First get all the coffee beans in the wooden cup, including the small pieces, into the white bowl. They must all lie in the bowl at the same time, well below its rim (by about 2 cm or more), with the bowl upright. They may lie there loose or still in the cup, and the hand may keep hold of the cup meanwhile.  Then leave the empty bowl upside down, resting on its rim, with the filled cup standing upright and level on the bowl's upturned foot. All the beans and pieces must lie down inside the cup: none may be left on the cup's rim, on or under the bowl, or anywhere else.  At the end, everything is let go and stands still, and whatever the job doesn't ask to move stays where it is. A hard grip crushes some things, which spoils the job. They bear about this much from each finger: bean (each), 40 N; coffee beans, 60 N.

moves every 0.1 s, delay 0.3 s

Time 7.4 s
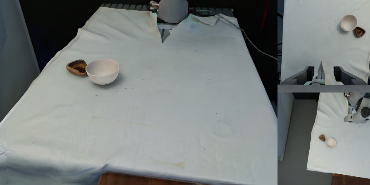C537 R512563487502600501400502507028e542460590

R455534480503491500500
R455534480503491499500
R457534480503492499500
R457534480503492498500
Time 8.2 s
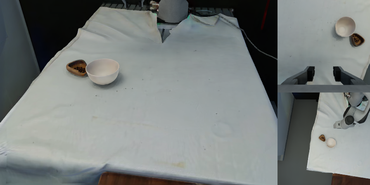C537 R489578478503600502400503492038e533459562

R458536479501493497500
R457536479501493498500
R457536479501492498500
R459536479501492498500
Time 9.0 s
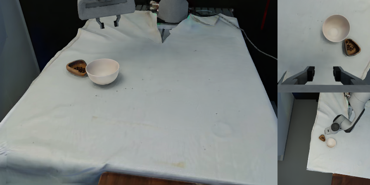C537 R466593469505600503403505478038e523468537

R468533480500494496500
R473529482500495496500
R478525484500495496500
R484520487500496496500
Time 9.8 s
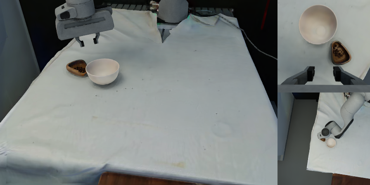C537 R449606462505600504405506468038e512480524

R492514493499498496500
R492515493500498496500
R493514493500498496500
R495513494500498497500
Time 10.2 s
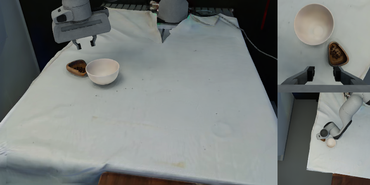C537 R446607461506600504406507467038e510482522

R497511495499499497500
R499510496499499497500
R499509496499499497500
R499508496499499497500
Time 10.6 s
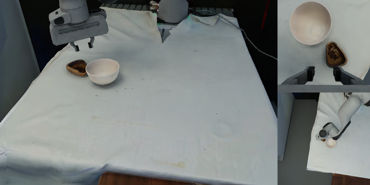C537 R445609460506600504406507466038e509484521

R499508497
R499506498
R499504499
hold
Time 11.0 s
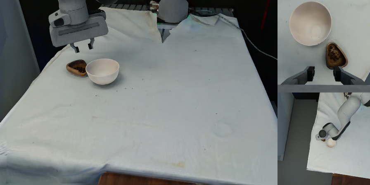C537 R445610460508600504407509465038e508485521

hold
R501497500
R501497500
R501498501
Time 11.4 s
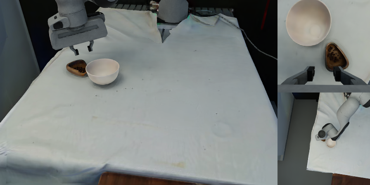C537 R444611459509600504407510465038e507486520

R502498501
R502498501
R502498501
R502498501
R502498501
R502498501
R502498501
R502498501
R501498502
R501498502
R501498502
R501498502
R501499502
R501499502
R501500502
hold
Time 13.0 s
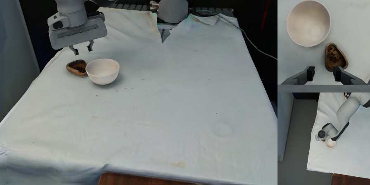C537 R444611459509600504407510464038e507486520

hold
hold
hold
hold
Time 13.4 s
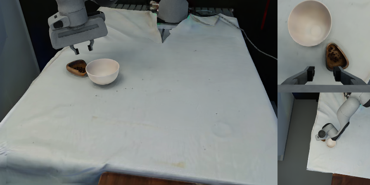C537 R445611459509600504407510465038e507486520

R500506497500501500500
R501511494500502500500
R501516492500503500500
R501521490500504500500
R500525489500504501500
R498528488500504501500
R497528489500504501500
R496527489500503501500
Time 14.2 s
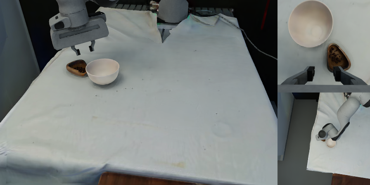C537 R446612459510599503407511466038e507486520

R494525489
R493524489
R493522489
R492521488
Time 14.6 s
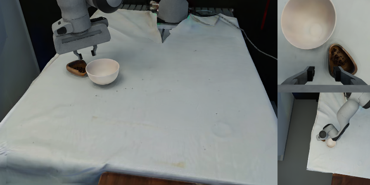C537 R447617459510599504406511467038e506488518

R492520488
R492519488
R492518489499502501495
R492517489499502501495
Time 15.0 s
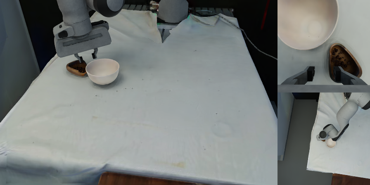C537 R447620459510599504406511467038e506490517

R493515489499502501495
R493514489
R493513489
R493513489
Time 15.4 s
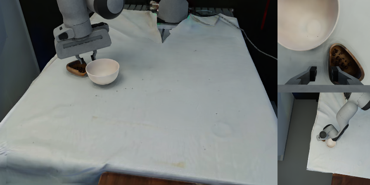C537 R447621459509599504406510467030e506491516

R493513491
R494510493
R495506496500501500495
R497501499500501500495
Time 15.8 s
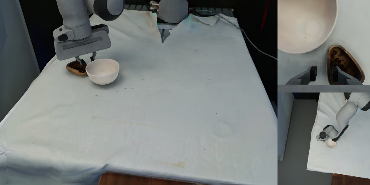C537 R447623457509600503406509468029e505493515

R499497500500500499495
R501495501500500499495
R502495502500500499495
R503496502501500499495
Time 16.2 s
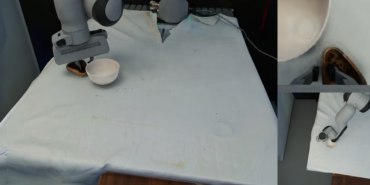C537 R445625456508600503405509469021e504495514

R503496502501500499495
R503496502500500499495
R502496502500500500495
R502496502500500500495
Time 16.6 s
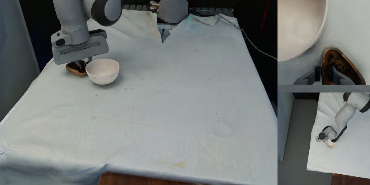C537 R445625456509600503405509469006e503495514

R502496502500500500495
R503488502500499500508
R503481502
R504466501
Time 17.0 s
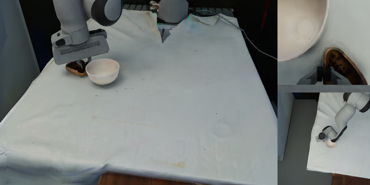C537 R445625456509600503405510469006e504495514

R506455502500497500500
R511442501501495501500
R515433500502492502500
R526445496502487503500
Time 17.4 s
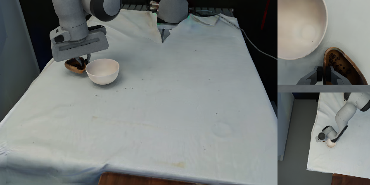C537 R445618454511599502406511469006e505491517

R535461492502484503500
R536480492502484503500
R536501491502484503500
R530513492502484503500
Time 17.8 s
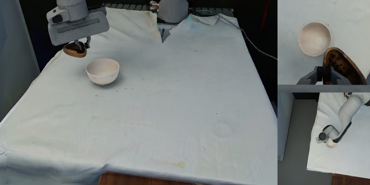C537 R450599450511599502409511461006e510483522

R524518493502485503500
R517518494501487503500
R510516495501489504500
R506517495501491504500
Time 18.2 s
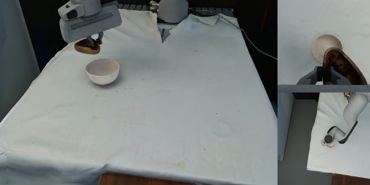C537 R462598446511599504414512450006e514479523

R503517495501492504500
R502518495500492504500
R502519495500492504500
R502519495500492504500
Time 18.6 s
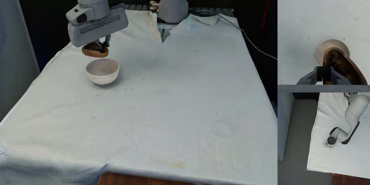C537 R467600445511599505417512445006e516480522

R502518495501493504500
R501517495501493504500
R499515496501494504500
R497514497500494504500
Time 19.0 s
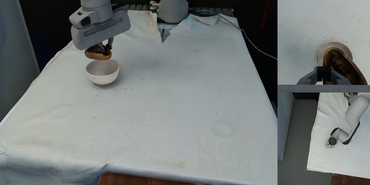C537 R469602443511599505419512442006e516480521

R495513497500495503500
R495512498500495503500
R495512498500496503500
R495512498500496503500
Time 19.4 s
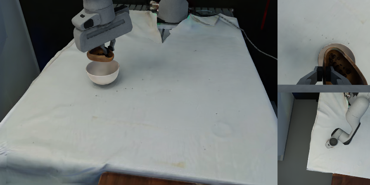C537 R470603443511599506420512441006e516481520

R495511498501496503500
R497508499501497502500
R498504498
R498500497
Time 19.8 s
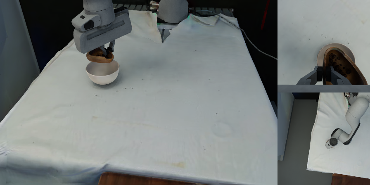C537 R469605443509599506421510439006e516482519

R498497497
R498497497
R499498499
hold
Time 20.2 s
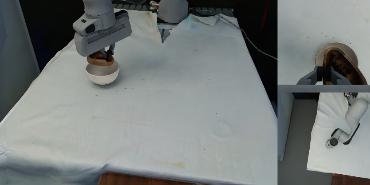C537 R469606443508600506422510438006e516483518

R500500502
R500500502
R500500502
hold
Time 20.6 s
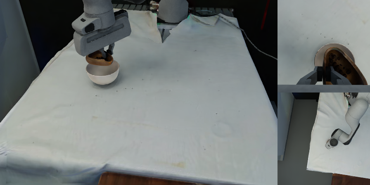C537 R469606442507600506422509438006e516483518

hold
hold
hold
R501505500500501500500
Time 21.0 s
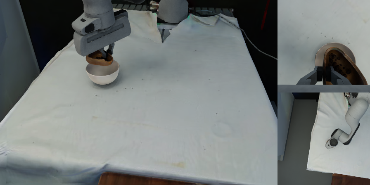C537 R469606442508600506422510438006e516483518

R503510500500502500500
R503515499
R503518499499503500500
R502518497499503501500
R501518497498504501500
R501516496498504500500
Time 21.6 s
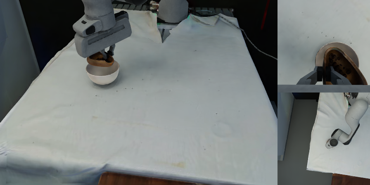C537 R470608443508599508423511438006e515484517

R501515496498503500500
R501513495498503500500
R501512495498503500500
R502511495498503500500
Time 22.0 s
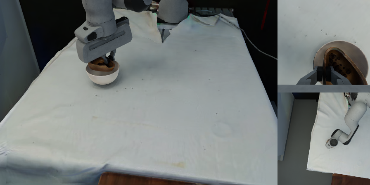C537 R470613444507599508422511438006e515486515

R502511495497503500500
R502510495497503500500
R502509495497503500500
R503508495498503499500
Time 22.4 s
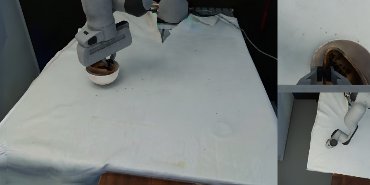C537 R469616444507599509422511438006e514488514

R503507495498503499500
R503506494497503499500
R503505495497503499500
R503504495497503499500
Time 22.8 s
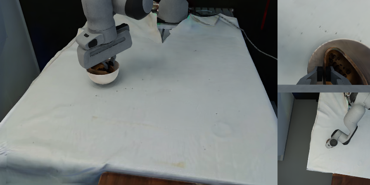C537 R469618444507599509422511438006e514489513

R503503495497503499500
R503503495497504499500
R503503495497504499500
R503502496498503499500
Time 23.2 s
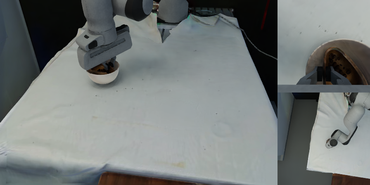C537 R469619444506599509422510438006e514490513

R502502498498503499500
hold
hold
hold
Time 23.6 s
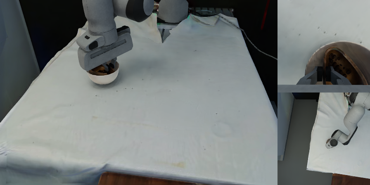C537 R470620442507600507421509439006e514490513

hold
hold
R501489500
R501480500
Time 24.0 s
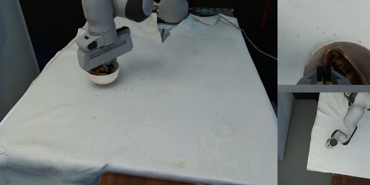C537 R470620442507600506420509440006e513490513

R502462499500498500500
R503446499501496500500
R511447488501493499500
R517455478502490500500
R520468473502487501500
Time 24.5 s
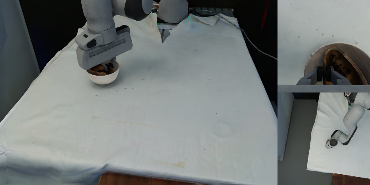C537 R469616441507600505420509440006e514488514

R522483468503486502500
R521492465503486502500
R517498468503487502500
R514502465503488502500
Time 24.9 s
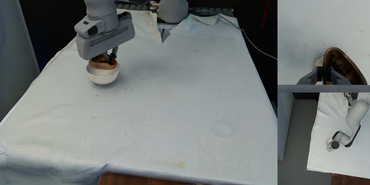C537 R475604432509600504425509435006e516485516

R513505462504487502500
R509505468504488503500
R510506465503488503500
R512507463503487503500
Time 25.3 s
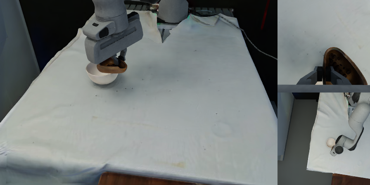C537 R482602422509600504431509429006e518488512

R508506472503489503500
R508509471503489503500
R508512470503488503500
R508518471503488503500
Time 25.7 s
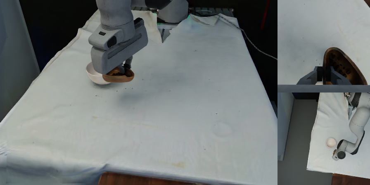C537 R487604412509599505436509424006e518495507

R507524473503488504500
R504529479503490504500
R502531484503491504500
R499521489502492504500
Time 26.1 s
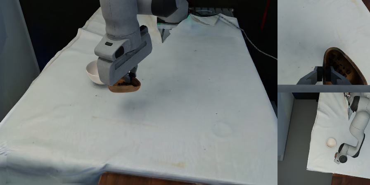C537 R490608404509599506442510419006e519502503

R497518492502493504500
R497514493502493504500
R497510494501493504500
R498510495501494503500
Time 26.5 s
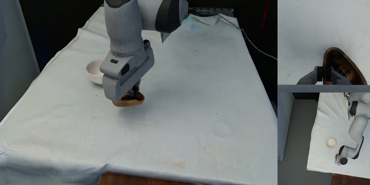C537 R492617401508599507444510418006e519510499

R498510496501494503500
R498510496501494504500
R498507496501494504500
R497507496501495504500
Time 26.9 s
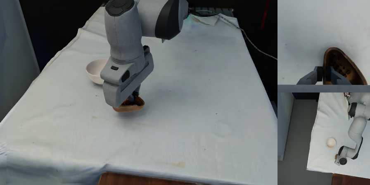C537 R492620400508599507445511417006e518513498

R497507496501495504500
R497506496501495504500
R498505496501495504500
R498505496501495504500
